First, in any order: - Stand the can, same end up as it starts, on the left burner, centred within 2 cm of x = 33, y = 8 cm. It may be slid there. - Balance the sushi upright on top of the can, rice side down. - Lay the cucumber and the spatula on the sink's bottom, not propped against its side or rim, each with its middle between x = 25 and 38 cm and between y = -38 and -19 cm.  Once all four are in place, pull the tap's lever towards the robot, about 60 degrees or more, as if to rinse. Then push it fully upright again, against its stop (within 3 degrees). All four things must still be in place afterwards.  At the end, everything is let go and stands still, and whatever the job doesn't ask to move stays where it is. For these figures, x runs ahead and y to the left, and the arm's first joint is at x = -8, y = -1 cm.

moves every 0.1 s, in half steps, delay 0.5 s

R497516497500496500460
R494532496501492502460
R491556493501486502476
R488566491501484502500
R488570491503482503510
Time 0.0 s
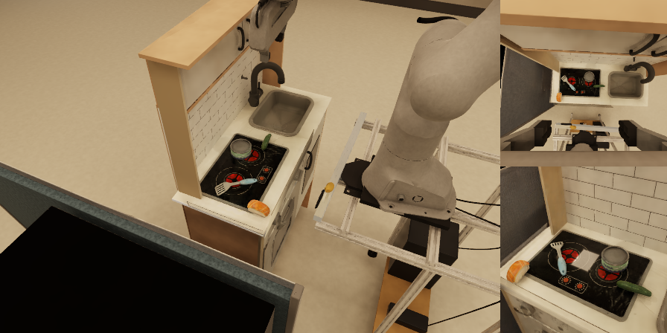C547 R515589423498600503538498593078e622506377

R486568492503482503500
R488568491501482504500
R486568492501482504500
R487568494501484504500
R488570491501484502500
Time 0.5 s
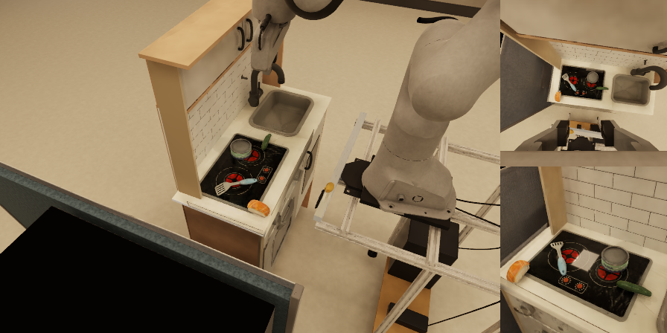C547 R513602421497600504526497597037e617503380

R488568491501482502500
R488568491501482504500
R488568491501482504500
R488570491501482504500
R486570492499482504500
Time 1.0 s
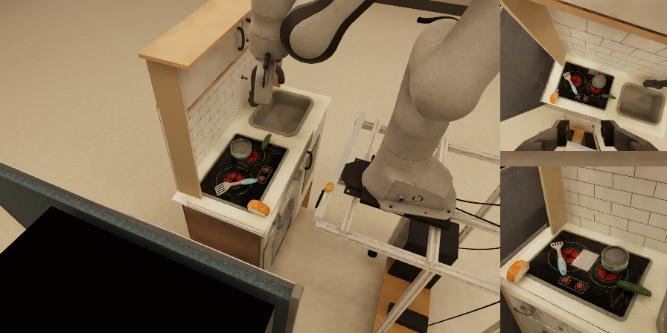C547 R511619418494600504510497599037e603500386

R486568492499484504500
R486568492498484505500
R486568492498482505500
R488570491498482505500
R486568490496484506500
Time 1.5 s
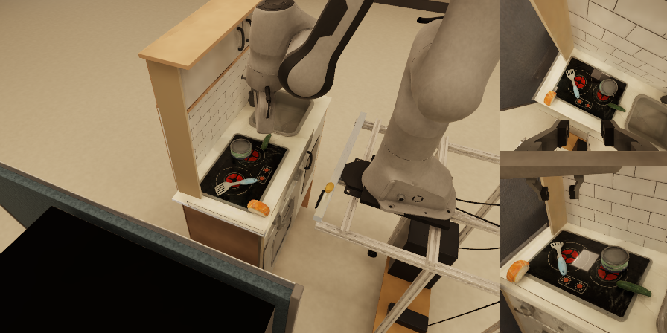C547 R508637415491600504493496600037e582500393

R487564494494484507500
R490558495494486507500
R492540495496492506500
R492530495498494505500
R494524496497492503500
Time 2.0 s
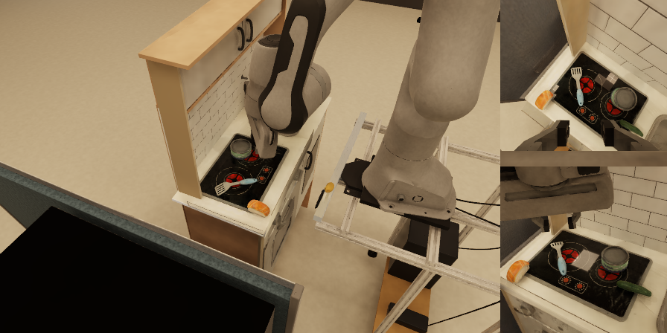C547 R506654413487599500478497597037e559507401

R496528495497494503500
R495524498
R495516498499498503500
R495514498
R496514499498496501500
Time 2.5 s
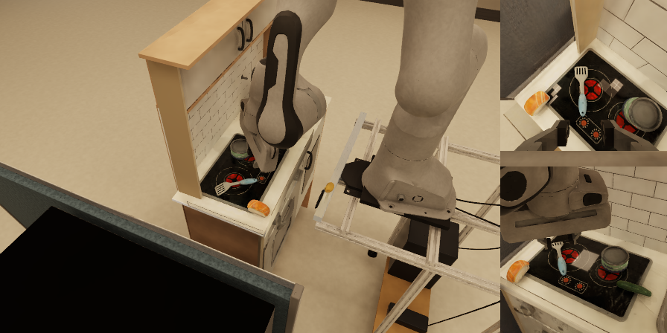C547 R504665411483598495469500595037e548517415

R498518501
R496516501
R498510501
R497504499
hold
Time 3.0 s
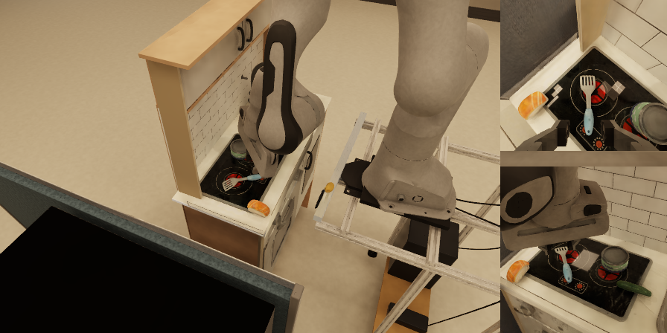C547 R504669411482598493467501594037e544522419

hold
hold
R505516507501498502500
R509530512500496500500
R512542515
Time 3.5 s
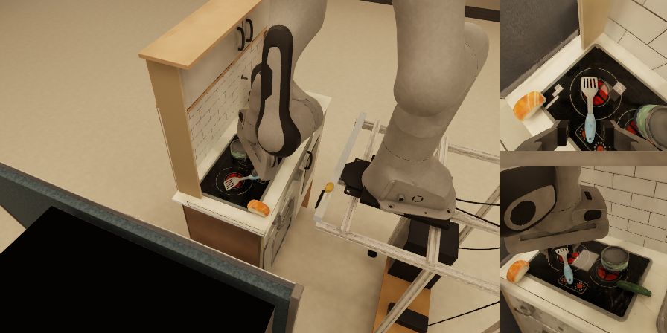C547 R503671411482598492466501594037e542525422

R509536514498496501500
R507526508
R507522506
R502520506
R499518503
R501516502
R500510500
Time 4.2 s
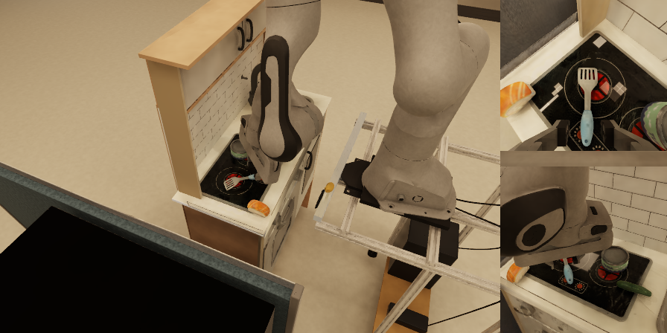C547 R506679413482598491463502593037e539531427

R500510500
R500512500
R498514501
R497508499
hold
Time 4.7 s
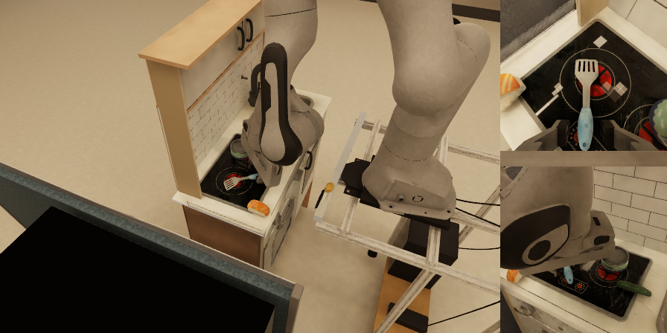C547 R506683414482598491463502593037e537536430

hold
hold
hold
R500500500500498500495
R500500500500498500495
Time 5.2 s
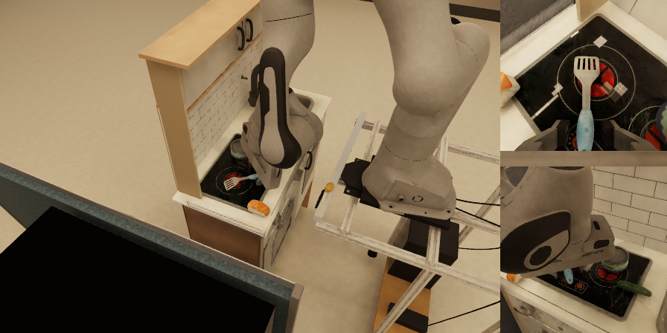C547 R506685414482598491463502593037e536538431

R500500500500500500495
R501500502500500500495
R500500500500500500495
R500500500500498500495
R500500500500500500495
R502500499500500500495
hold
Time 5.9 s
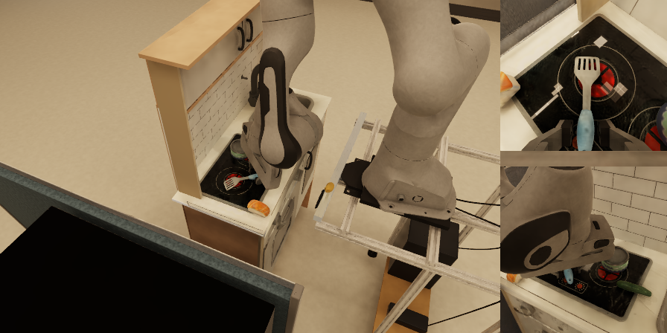C547 R506685414482598491463502593025e536538431

hold
hold
R500500500500500500508
hold
hold
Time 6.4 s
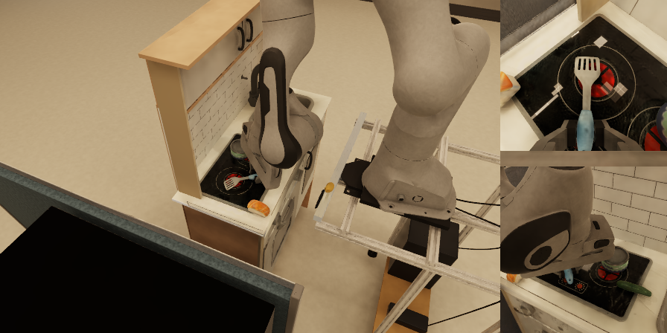C547 R506685414482598491462502593018e536537431

hold
R503486508498504501500
R507472514497508503500
R518462532491518505500
R526462542488524507500
R527468552486528507500
R526470552486530507500
R525476551484530504500
R524478553481528501500
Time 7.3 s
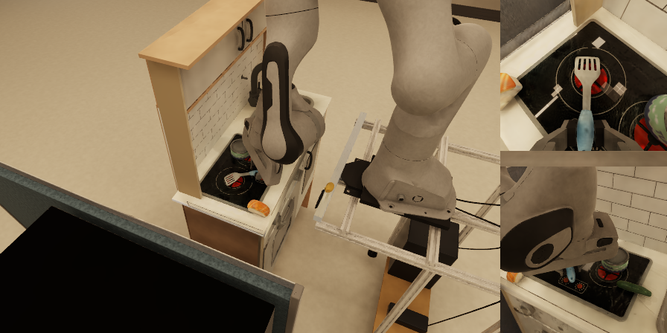C547 R508680417479597491469503595018e542535434

R525482557482528496500
R522484560482530496500
R521490558483530494500
R519492559482530492500
R523496562484528487500
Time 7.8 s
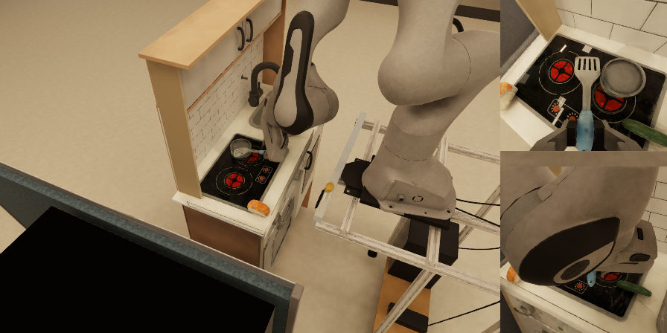C547 R515674432472595485496515599018e563530446

R520498561486528484500
R518506560489530483500
R520512561491530482500
R519518559494530479500
R517520558496530478500
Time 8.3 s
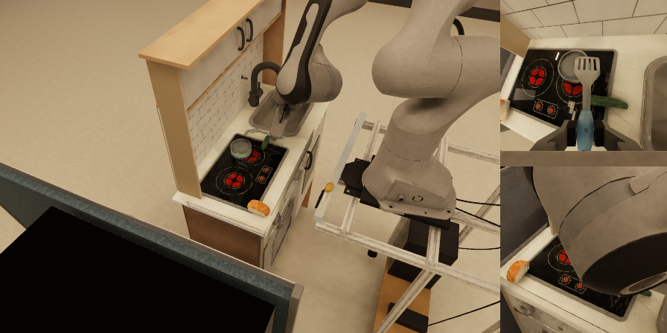C547 R523672448474594478525528593018e579527450

R513524553500530477500
R513532548500530477500
R511540543503528478500
R507544538506526481500
R505544530508524482500
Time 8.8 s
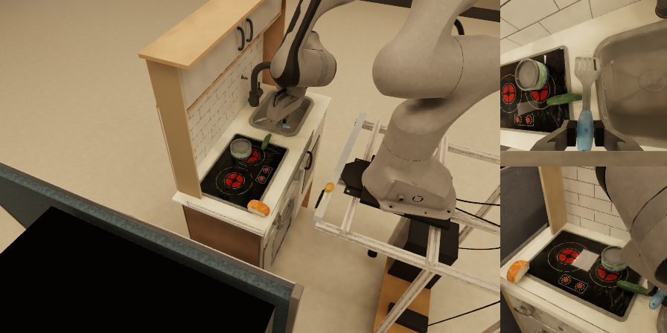C547 R528675464484596478555527579018e576526448

R503540525509520484500
R498526513505512490500
R499522509504508494500
R502522510504510494500
R502526510504510494500
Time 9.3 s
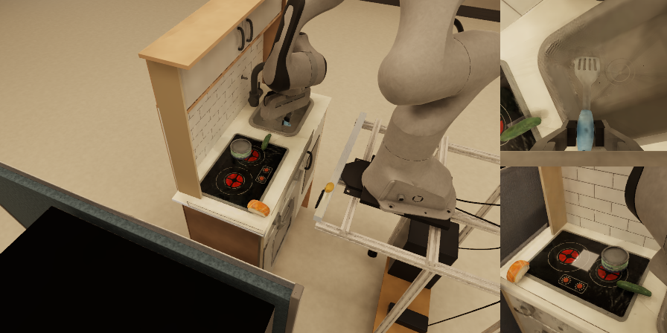C547 R532684474497599484577512563018e563531448

R496524506504506494500
R498516505503504497500
R499516504503504497500
R499514503
R499516503502504499500
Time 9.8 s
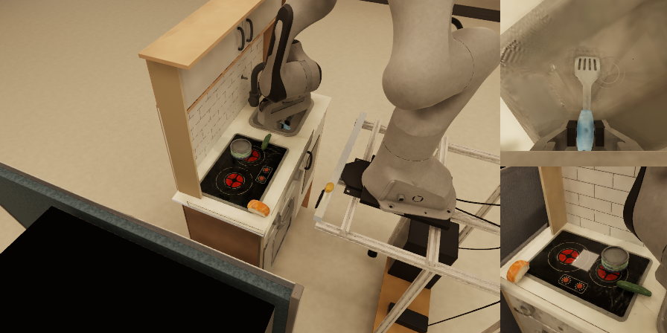C547 R532690477503599488583504555018e555536447

R498516501
R498512501
R498506501
hold
hold
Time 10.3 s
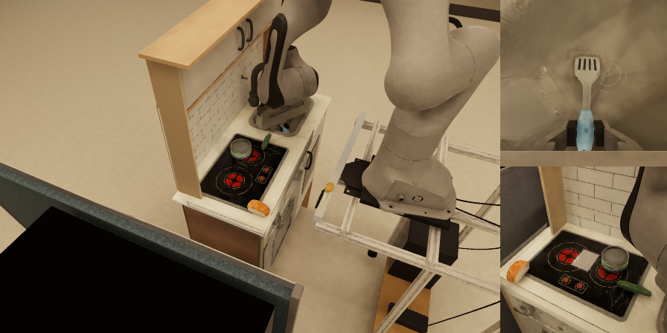C547 R532693477505599490585501553018e551540447

hold
hold
hold
hold
hold
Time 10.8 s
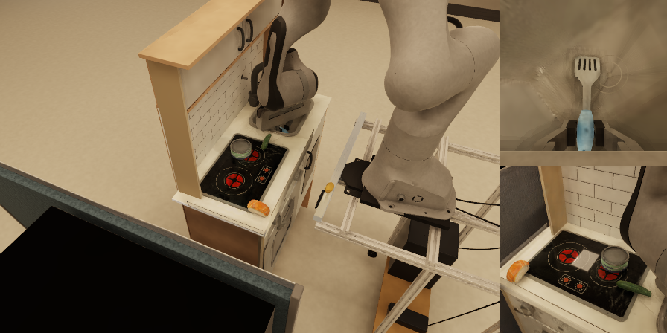C547 R532695478505599490585501552018e550541448

R500500500500500500517
R500500500500500500517
R500500500500500500512
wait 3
R500484500
R500468500500502500500
R502446493503510503500
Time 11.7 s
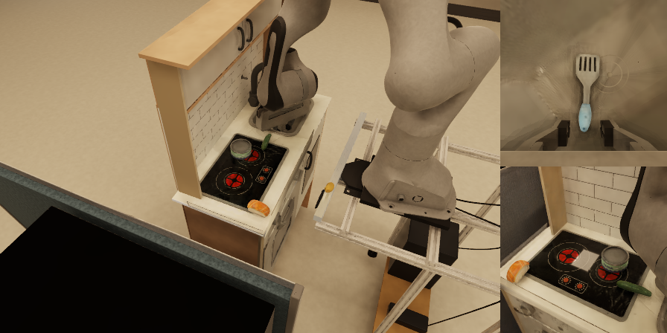C547 R532695478505599490585501552035e551540447

R503436486506518504500
R498438471510522503500
R493442462509526501500
R481454454509528497500
R478460451511530494500
R471468451512530493500
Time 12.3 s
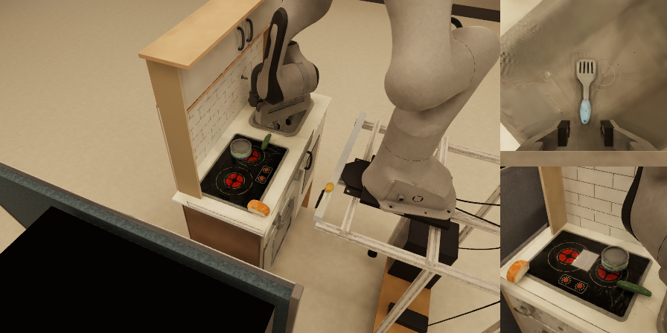C547 R532686477503600492589501546035e552534443

R471472449513530495500
R473476448515530499500
R473478448517530500500
R485488469511518500500
R483492472510516503500
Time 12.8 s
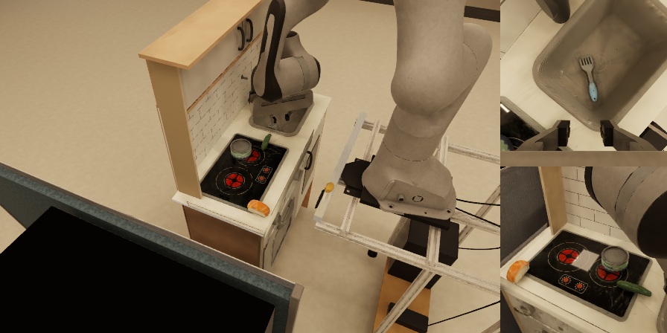C547 R526674466504600500598497522035e549524428

R487494481510520505500
R485494471510516505500
R484498468508514505500
R491500482508514505500
R493502488506510504500
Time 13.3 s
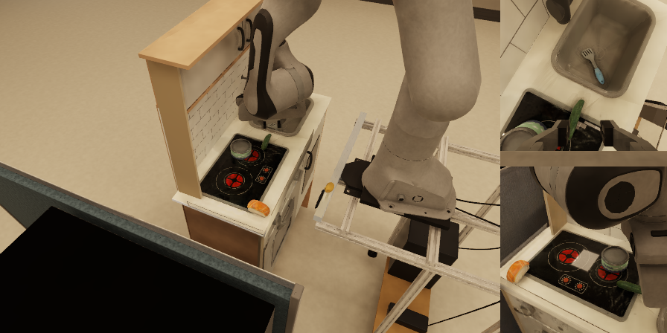C547 R520670455504600509600496499035e541521413

R492502484506508504500
R495500491503506503500
R499506496503504503500
R497510497503504503500
R493514494503504503500
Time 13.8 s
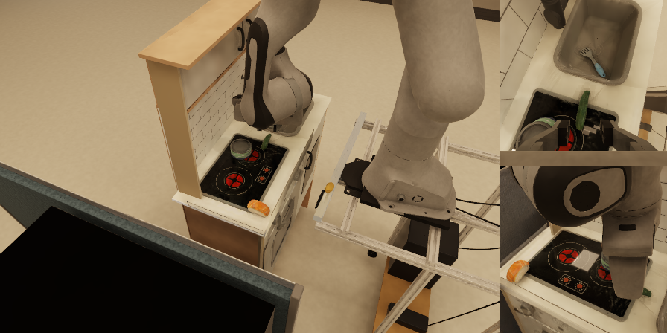C547 R516669449501599515599501486035e539521408

R493514494503506503500
R495508498
R500504500
hold
hold
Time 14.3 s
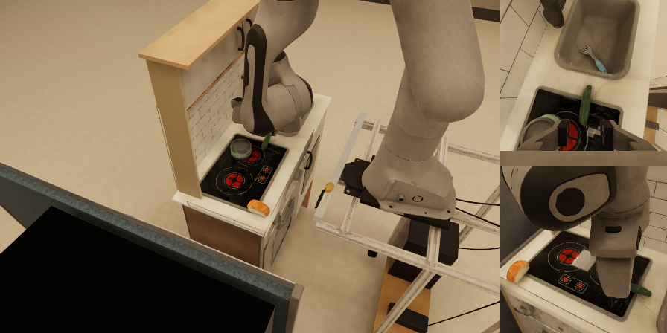C547 R515671447500598518598504482035e538523408

hold
R503514508500500500504
R504526511
R504538516
R500536511
R498526505
R499520504
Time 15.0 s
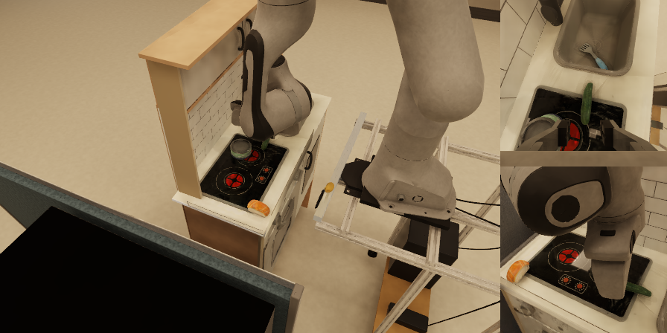C547 R514672446499598519598505480035e536526410

R499516504
R499518504
R499516503
R499514503
R499514503
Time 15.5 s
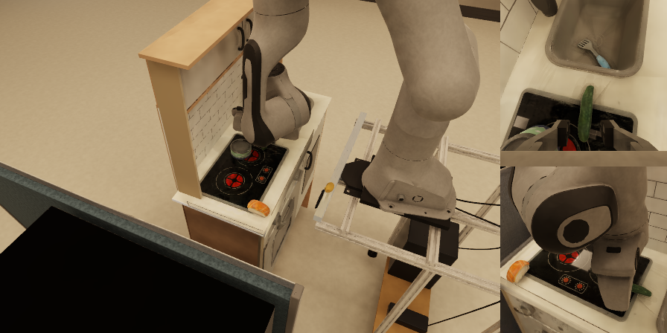C547 R515680449499598519598505480036e533532416

R499512503
R499508503
hold
hold
hold
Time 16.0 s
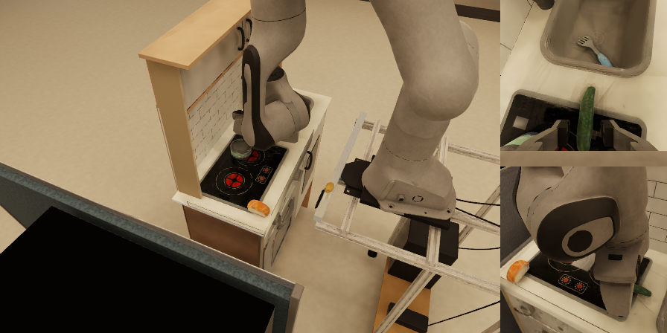C547 R515683449499598519598505480036e531535419

hold
R502500499502500499495
R502500499502500499495
R502500499502500499495
R500500500500500500494
R501500502500500500494
R500500500500500500494
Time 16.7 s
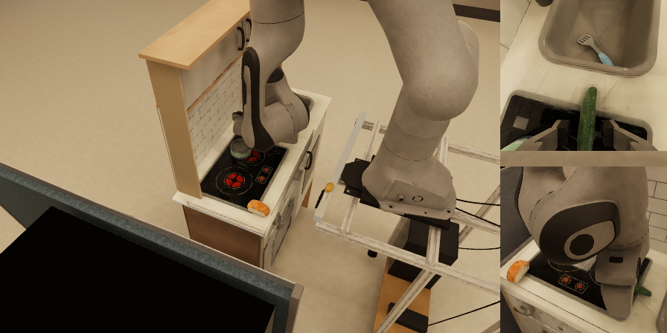C547 R515684450499598519598505480036e531536419

R500500500500500500494
R500500500500500500495
R500500500500500500494
R500500500500500500495
R500500500500500500495
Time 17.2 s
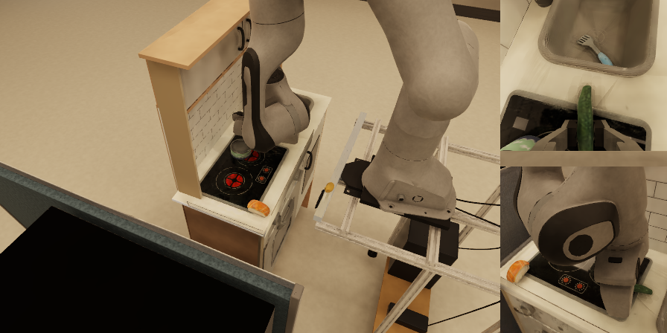C547 R515684450499598519598505480018e530536419

R503488508500496500507
R508474516500492500500
R522468537499482498500
R533472550499472496500
R537486561501470496500
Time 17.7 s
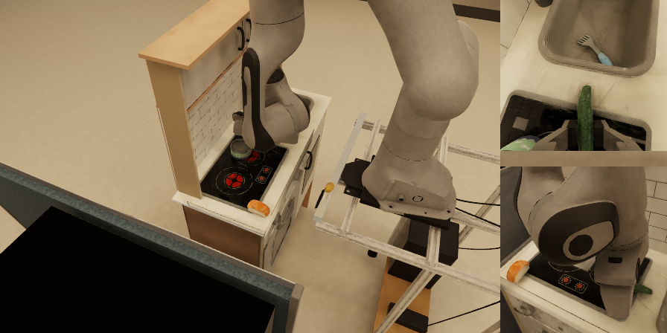C547 R515684450499598519598505480017e531535420

R535492560501468496500
R531498557501468496500
R531502557501468496500
R535508560501468496500
R534512558501468496500
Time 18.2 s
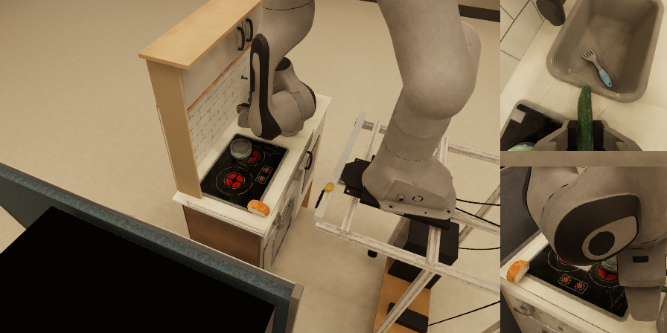C547 R520679460498598520600503499017e537531424

R532516559502468495500
R531518557502468495500
R531526555502468495500
R531528555502468495500
R527534552504468492500
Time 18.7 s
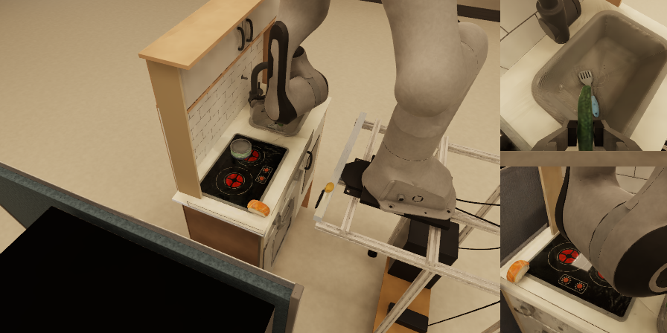C547 R529680475496598520596498529017e545533435

R521536546503468490500
R509540535502472489500
R507538530502478487500
R502522516501486491500
R497518510500490494500
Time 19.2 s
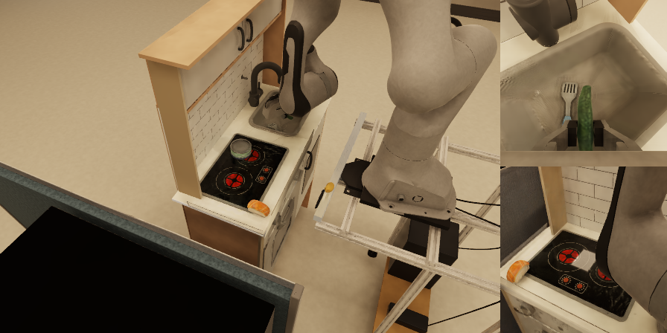C547 R537686489496598521582491556017e549539445

R501520508500490494500
R503524514499490492500
R499522509500492494500
R498514505
R501512504501496497500
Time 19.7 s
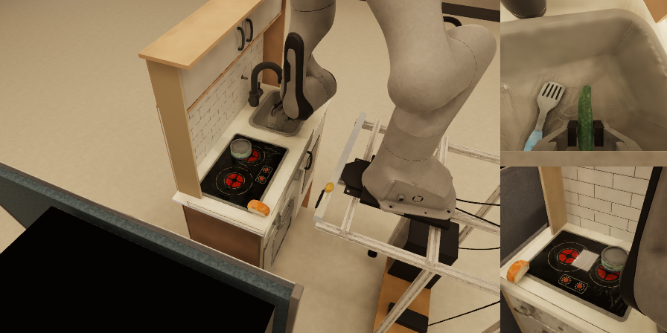C547 R538693495500598522570484570017e546548449

R501514504
R499514503
R499514503499500498500
R501508502
hold
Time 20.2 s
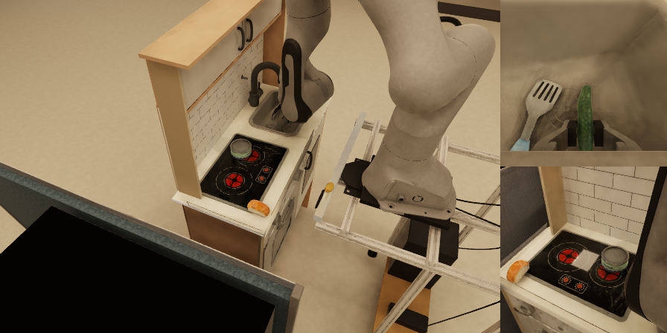C547 R539698497503598522564482574017e544552449

hold
hold
hold
R500500500500500500517
R500498500500500500517
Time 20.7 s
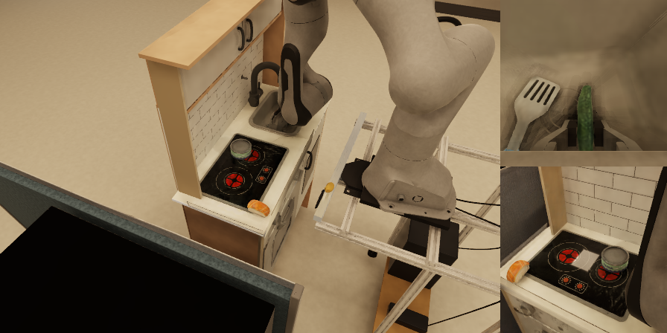C547 R539701498503597522563481575017e543555450

R500500500500500500513
hold
hold
hold
R501486496
R500472494499498503500
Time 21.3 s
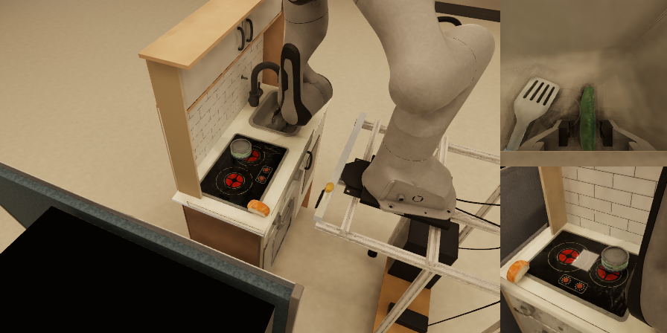C547 R539701498503597522564481575034e544554450

R500456487498498507500
R503454484497498510500
R499454475496498512500
R493452470496498512500
R484452461496498512500
R480454456498498511500
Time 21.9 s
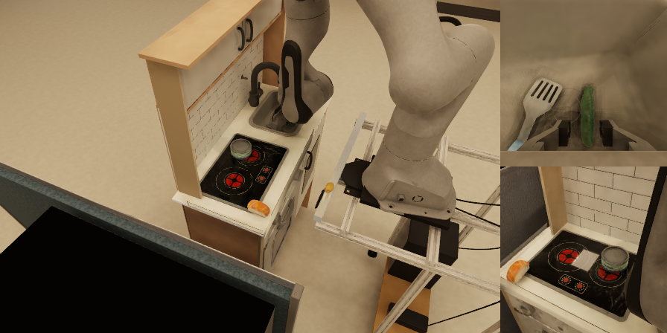C547 R538696497502598522563482575034e546550449

R471464451497496510500
R467470450496496508500
R461474452
R461474451499498503500
R460478449
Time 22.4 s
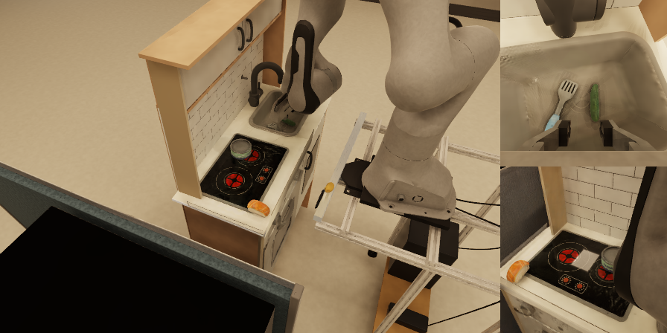C547 R536684488492598519564491577034e553538447

R463478450499498503500
R464480454499496503500
R463480452
R461480451499498503500
R457480447
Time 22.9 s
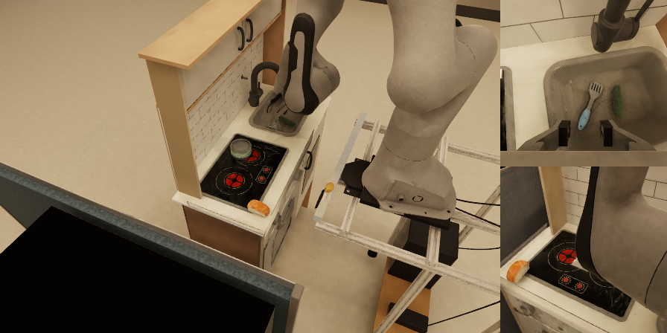C547 R526677475488598516562495578034e551531440

R461482452499498503500
R464482454499496503500
R461484451
R461484451499498503500
R461486452
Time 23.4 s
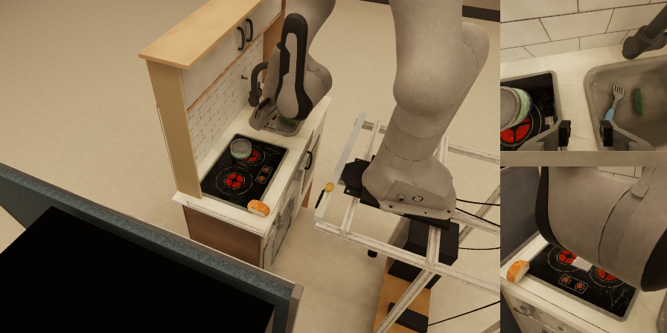C547 R516672462485598515560497580034e547526430

R469490460499498503500
R480494475
R483496483
R483498483
R482498481500498500500
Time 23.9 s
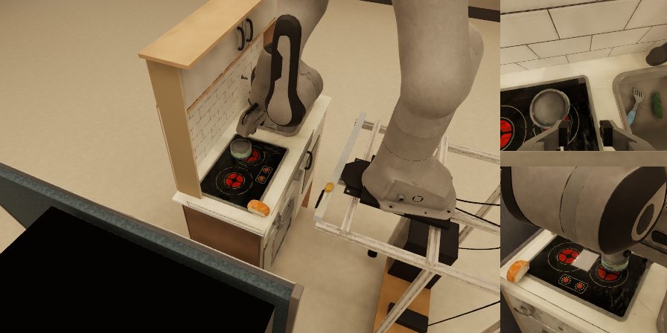C547 R506669449482598513557499582034e544523422

R486498486
R494498496
R493502498
R490506495
R487510494499500503500
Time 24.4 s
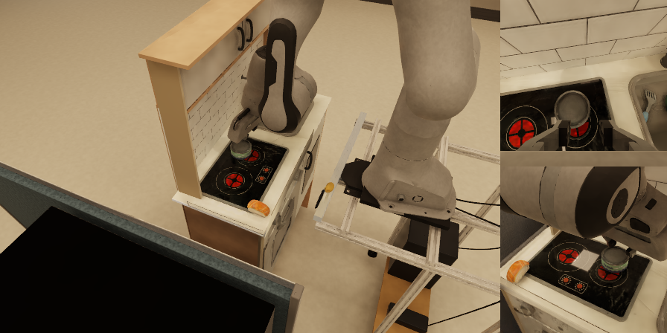C547 R501668443482597513556500583034e542522417

R487512494
R493508498
R496504499
hold
hold
